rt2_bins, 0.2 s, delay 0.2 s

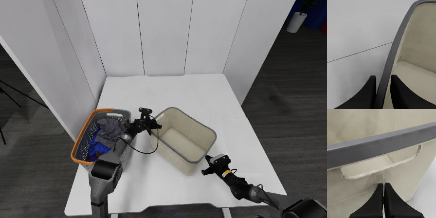R 314 -187 153, 84 33 -42, 36 -93 -1, 0. L 541 105 195, 66 -39 -64, -41 -90 13, 16. Camera -73 72 968, 68 -3 -73, -5 -100 0

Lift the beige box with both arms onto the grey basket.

0 129 129 147 131 119 128 255 129 132 145 126 128 131 255
